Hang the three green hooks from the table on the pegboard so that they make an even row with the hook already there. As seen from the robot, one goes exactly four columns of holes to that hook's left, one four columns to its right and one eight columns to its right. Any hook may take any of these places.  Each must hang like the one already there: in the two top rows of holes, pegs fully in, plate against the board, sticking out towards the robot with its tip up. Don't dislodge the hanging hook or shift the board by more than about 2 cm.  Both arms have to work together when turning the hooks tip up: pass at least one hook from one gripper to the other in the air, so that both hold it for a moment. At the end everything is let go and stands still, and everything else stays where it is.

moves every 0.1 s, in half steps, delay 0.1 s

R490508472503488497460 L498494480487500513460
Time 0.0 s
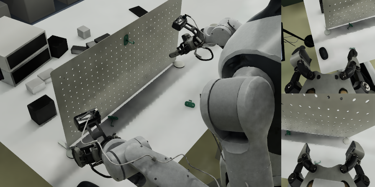C541 R540697540432560542552499585121e645689476 L466693407453561564581501558120e566676337

R482516441509478492460 L496486461476502528460
R472526406512466489460 L497480451465510543460
R467530384513456485460 L495480444455516553460
R467534377515454486460 L496484454451524553460
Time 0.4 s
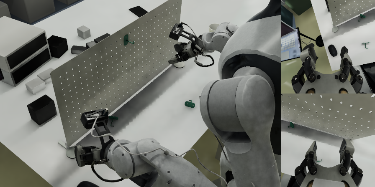C541 R536701527428561534536491593071e647688476 L464689398440559554579533551070e570672333

R467532377515456486463 L495490463450530551470e518434426
R467534377513458485479 L493496477448536548485e492424411
R465532377515456486491 L494504485443540544495
R466534379515456488500 L492510497443544540500
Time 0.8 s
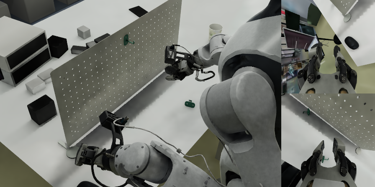C541 R528708499427566516500476597027e647688478 L461686391429552547562578507033e571659319

R466536379513458487500 L489514503443546538500
R466536381513460487500 L485516514443546538500
R464534379515460488500 L482520522441546537500
R464536381515460488500 L482522534442548536500
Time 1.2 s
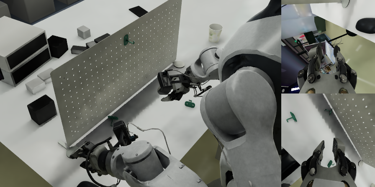C541 R523714479430571503473469591027e641689479 L457687393429551548535586462033e559647308

R464538379513460487500 L480526542443548534500
R465542383513460487500 L476530553443550534500
R464544385512460489500 L471532562443550534500
R465544402511468491500 L473530563450546530500
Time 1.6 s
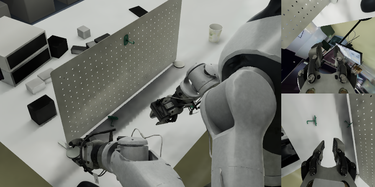C541 R515724452439578490442465574027e627690477 L452693404433554551488560421033e531633307

R466542417511472493500 L474526561457542528500e348408559
R476536450508482494500 L479520544468528519500e379414559
R483530475503490497500 L486514529477520511500
R490518492 L489504513489510507500
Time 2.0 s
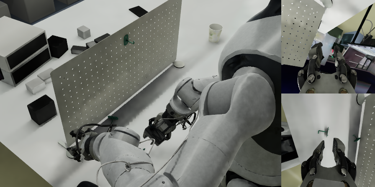C541 R510731441443581486432464564027e619690475 L449697413437557553464539415033e510621314

R496506499 L493496508
hold
hold
hold
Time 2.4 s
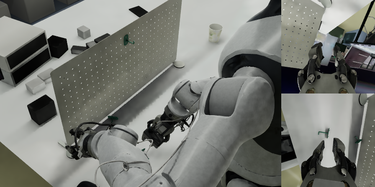C541 R510732441444581485431464563027e617690474 L448697415437557553461536415033e509623315

hold
R494510498494510498500
R491522497489518496500
R491528497487518496500
R492526499491516497500
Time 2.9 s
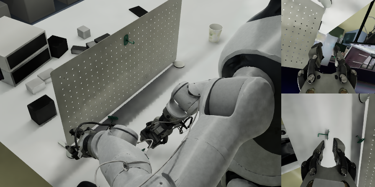C541 R508735440444581486436468570027e617690472 L448697415437557553461536415033e509623315

R494522500492512497500
R494518498494508498500
R496516501496506499500
R496514499496504499500
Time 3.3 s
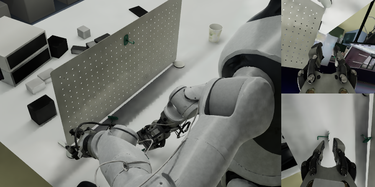C541 R506739440444581486440472575027e616690470 L448697415437557553461536415033e509623315

R496512501
R496510501498504499500
R496510501
R497506501498502499474
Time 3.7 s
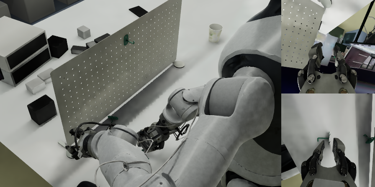C541 R506741439444581486442473577027e615690469 L448697415437557553461536415033e509623315

R499502502498502499474
R499500502500502500486
R499500502500500500495
R499500502500500500495
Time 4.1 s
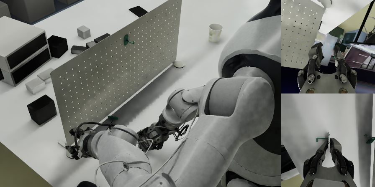C541 R505741440444581486442473577005e615690469 L448697415437557553461536415033e509625315

R499500502500500500495
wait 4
R503482503 L521502520503506509500
R508464507 L541504541506512521500
R512432540503502503495 L574510564510518527500
R519414570506502502495 L587508579512522533500e458530543
R513410595507502504495 L596510586510524535500
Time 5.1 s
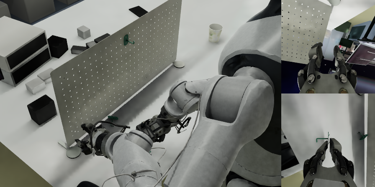C541 R508730447444582488442472577005e617690472 L459699425434542562447532422033e509633318

R503416604508502507495 L600504592510526541500e414522596
R486420611513504506495 L612504607510530547500e406534625
R475420608513506506495 L627504620510534554500e412550644
R448416592514504509495 L634502631508538558500e424562658
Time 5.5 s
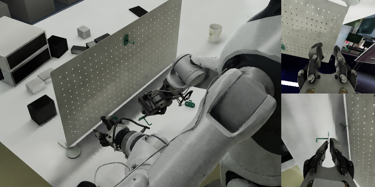C541 R507716465441581493444466576005e616689479 L470700436433529569437527427033e501638329

R429418580516504509495 L634502635507538555500e444566663
R416430544512504508495 L598504619506530540500e470552635
R415446516509502505495 L552506591505518523500
R435466498506500502495 L514504559503508511500
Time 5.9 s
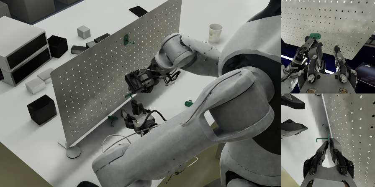C541 R493702478437578502448456574005e604684483 L491700459443506582418508443033e492649354

R456478494506500502495 L499502540503504505500
R481492494 L494500519e490494530
R493496496 L497498508e491490520
hold
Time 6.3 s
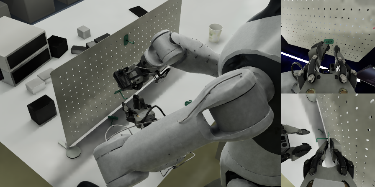C541 R486698477436577504449454572005e596681483 L492701466445503583417505445033e492651362

hold
hold
hold
hold
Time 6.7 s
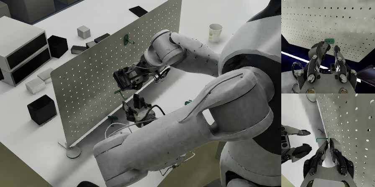C541 R486698477436577504449454572005e596681483 L492701466445503584416505445033e491651363

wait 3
L495502509501500503500
L490504518
L491504520503502503500
L492502516e491488535
L494500513e487484538
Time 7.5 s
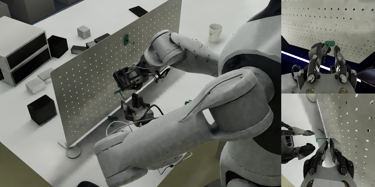C541 R486698477436577504449454572005e596681483 L490702468445501584417505445033e491651366

L499496515
L496498513
L494502511502502501500
L496500507e494490523
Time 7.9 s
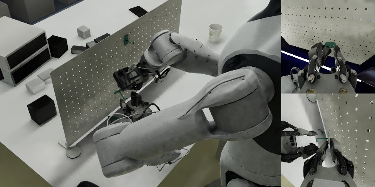C541 R486698477436577504449454572005e596681483 L489702471446500584416505446033e490649370

L498500506e494488523
L501496511
L498498506499500502467
L499500502500500500467
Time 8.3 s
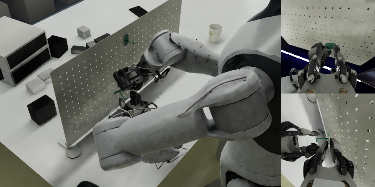C541 R486698477436577504449454572005e596681483 L489702472447499585416505447026e489648373

L499500502500500500480
L502500501500500500487
L502500501500500500487
L501500503500500500487
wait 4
R501500498500500500522
R501500498500500500522
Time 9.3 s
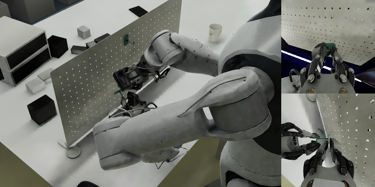C541 R486698477436577504449454572007e596681483 L489702472446499584416504446014e489648373

R500500500500500500516
hold
hold
hold
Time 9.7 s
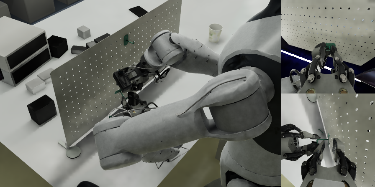C541 R486698477436577504449454572025e596681483 L489702472446499584416504446014e489648374

hold
R513492506
R526482511
R559476545 L499474502509502486490
R586474577 L501448504516502472490
R596480604 L499428510529502451490
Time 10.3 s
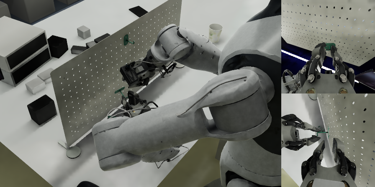C541 R494693482436577503448454572025e601682486 L489699472447500585416512447014e489647372

R594484605e591494589 L499424515538504437490
R593488607e599478602 L498426514539504433490
R593486613 L497428516539502433490
R593484607 L497428516539502433490
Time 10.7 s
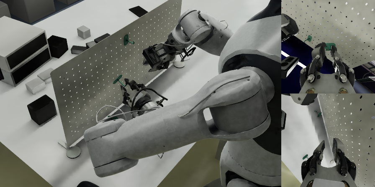C541 R515690504436577503448454572025e622680503 L488684475450503586436566460014e486641364

R594488605e613450571 L498426518539504433490
R585488593e609438572 L494426519538504435490
R578488589 L491422520538502435490e507500466
R555492556 L486430525534502442490e506504475
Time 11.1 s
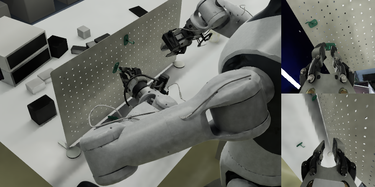C541 R531687522436577503449454572025e640671514 L487670479454503588477596484014e486638358

R537496540e553450530 L481438525532502449490
R518498516e536454531 L477458524521500469490
R511502512 L476474522511500485490
L485490514504500495490
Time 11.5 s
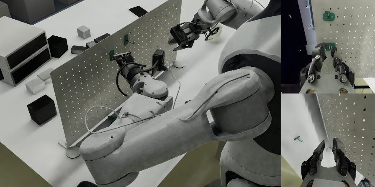C541 R536686527436577504449454573025e648665519 L483663483455502589502600499014e487638356

L494492506
hold
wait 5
L496500501501500503490
L492500504501498504490
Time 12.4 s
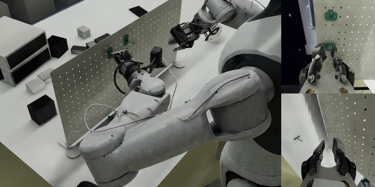C541 R536686527436577504449454572025e649664519 L482661484455501589502600500014e486638357

L492500506
L496500507
L494500506
L496500507
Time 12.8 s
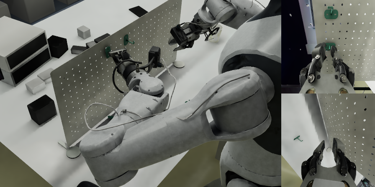C541 R536686527436577504449454572025e649664519 L480661485454500589501600500014e486638358

L494500504
L496502505
L494502504
L496500505
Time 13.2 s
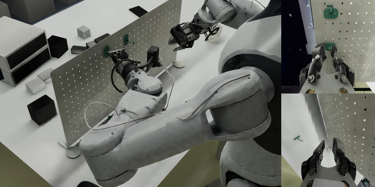C541 R536686527436577504449454572025e649664519 L479662486454500589501600500014e486639358

hold
hold
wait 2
L495500503
L492500506
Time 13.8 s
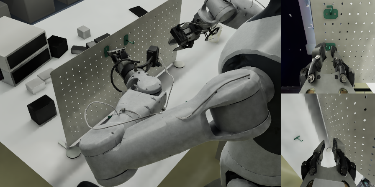C541 R536686527436577504449454572025e649664519 L479662487454500589501600500014e486639359

L492502504
L497504501
L498508499
L499512497
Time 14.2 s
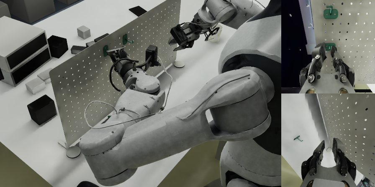C541 R536686527436577504449454572025e649664519 L478662487454500589501600501014e486639359

L501512496
L501510496
L501506496
L501506498
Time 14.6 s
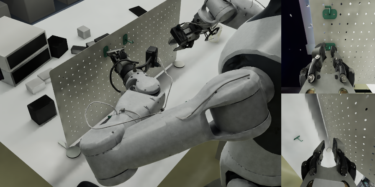C541 R536686527436577504449454572025e649664519 L478663487455500589501600501014e486639359

L501504498
L499504497
L499504497
L501504498
L501504498
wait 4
L498502499500500500519
L498502499500500500519
L498500499500500500515
L504496501
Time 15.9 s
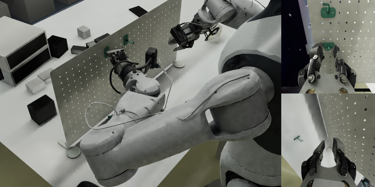C541 R536686527436577504449454572025e649664519 L478664487454500589501600500030e486639359

L504496501
L503496503
L501496503
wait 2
R479514480497508501500 L512500489
R458528461496514505500 L522502478499500502500
R433546429493518508500 L518526441482504511500
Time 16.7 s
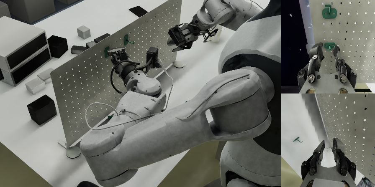C541 R532689525435576508454453576025e644668516 L480663485454499589500600501031e487638355

R421558419493522508500 L511546409467506518500
R417566407491520508500e428556443 L485558400456506523500
R419568408491522508500e432548439 L469562408453508527500
R416566409492522510500 L450562408455506529500
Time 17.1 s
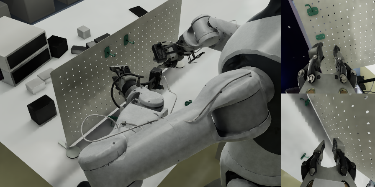C541 R518699512433572516470453583025e633678507 L480672469458515589485596477031e489632344

R417568407493520508500 L448564409455506529500
R420572410492520506500 L447564411453506529500
R420574410492520506500 L445564410453504527500e529478451
R423574415494520506500 L448562409455504527500e529484457
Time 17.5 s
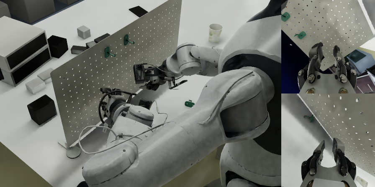C541 R501712495431568525488455589025e619685492 L471685452458536583464578448031e494624332

R422576417494518506500 L451566406458506526500
R432574431494514504500 L459560415463504522500
R444568446497512503500 L464554423467502518500
R463552471497510501500 L480538447477502513500
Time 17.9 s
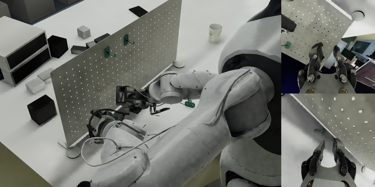C541 R486727481431565532502459591025e606686478 L462697435453550573449552432031e498621325

R475538486 L485526461485500508500
R488518498 L494514479493500502500
R496506501 L495506490
L497504495
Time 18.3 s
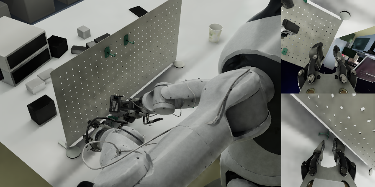C541 R482734478432566533505459591025e600685473 L460701429451554569446543428031e500620323

L499502497
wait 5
R494510504492506504500
R487518508485514508500
R486524510485514508500
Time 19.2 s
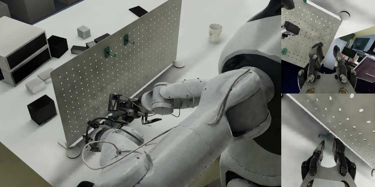C541 R480735479431565533511464593025e599684472 L460701429451554568446543428031e500620323

R489524507488510504500
R493520508491508503500
R496510505496504501500
R495508503497502501500
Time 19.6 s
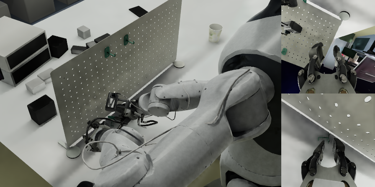C541 R478738481431565532517471594025e597684470 L460701429451554568446543428031e500620323

R493510502
R494512504496502501500
R494508504
R494506504e490494511
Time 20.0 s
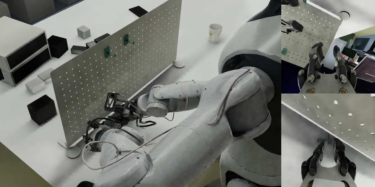C541 R477740481431565532518473595025e596683470 L460701429451554568446543428031e500620323

R493508502500502500500e489494513
R496504505502500501475
R499502502502500501475
R500500500500500500486
